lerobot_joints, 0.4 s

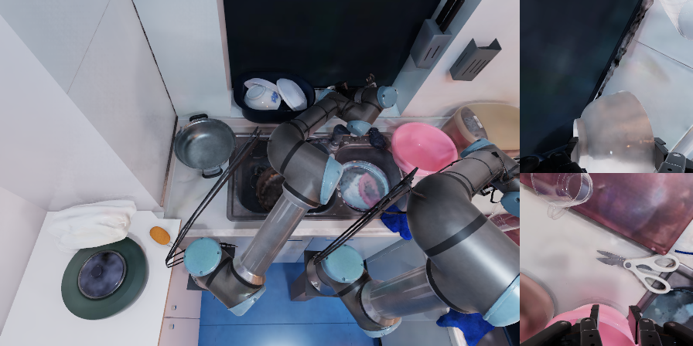R joints -145 -98 -103 -56 107 -85, 287 -722 166, 35 -1 -94, -49 85 -19, 36. L joints -126 -144 -54 -48 132 -156, 740 -279 104, 64 35 -68, -50 -48 -72, 76. Camera -168 42 1004, 48 1 -87, 4 -100 1
{"right_j1.pos": -144.7, "right_j2.pos": -98.5, "right_j3.pos": -103.1, "right_j4.pos": -55.8, "right_j5.pos": 106.7, "right_j6.pos": -84.6, "right_grip.pos": 41, "left_j1.pos": -126.4, "left_j2.pos": -143.8, "left_j3.pos": -54.4, "left_j4.pos": -47.6, "left_j5.pos": 131.7, "left_j6.pos": -156.0, "left_grip.pos": 86}

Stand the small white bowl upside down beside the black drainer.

{"right_j1.pos": -147.8, "right_j2.pos": -112.2, "right_j3.pos": -87.2, "right_j4.pos": -64.5, "right_j5.pos": 89.9, "right_j6.pos": -53.7, "right_grip.pos": 41, "left_j1.pos": -127.4, "left_j2.pos": -151.8, "left_j3.pos": -49.7, "left_j4.pos": -45.3, "left_j5.pos": 142.6, "left_j6.pos": -151.3, "left_grip.pos": 40}
